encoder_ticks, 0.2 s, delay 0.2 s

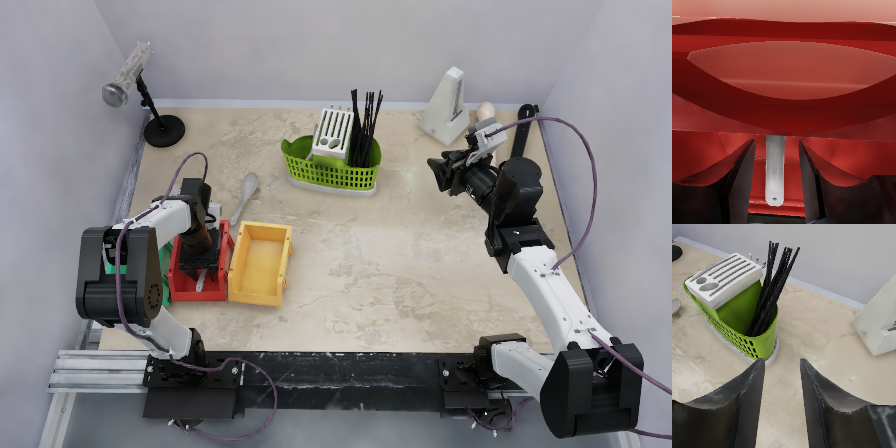R joints 5 62 42 15 -24 -2, 368 -193 279, 86 50 -10, 51 -86 -1, 30. L joints 0 93 48 -44 -5 -1, 218 321 21, 1 8 -100, 2 -100 -8, 33. Camera -152 11 975, 47 0 -88, 1 -100 0
2105,2757,2521,2214,1774,2027,30,2052,3110,2593,1545,1989,2035,33

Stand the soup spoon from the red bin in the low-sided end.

2105,2757,2521,2214,1774,2027,31,2052,3107,2611,1544,1990,2035,0
